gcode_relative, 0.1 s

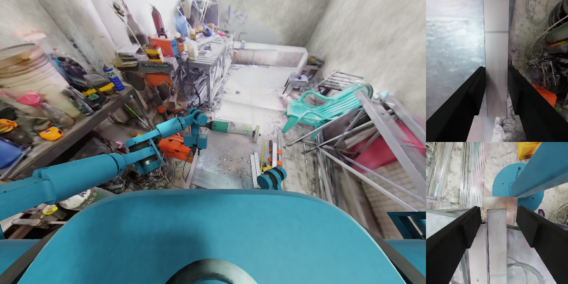R 153 -247 21, -29 4 -96, 10 99 1, 48. L 482 112 50, -25 4 -97, 16 99 0, 26. Base. Camera 63 -1 755, 59 0 -81, 0 -100 0

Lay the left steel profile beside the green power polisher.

T1 G91 G1 X-1.6 Y1.5 Z0.1 A0.1 B-0.1 C-0.2 S4.4
T2 G91 G1 X0.0 Y-0.4 Z0.2 A0.0 B0.0 C0.0 S0.0
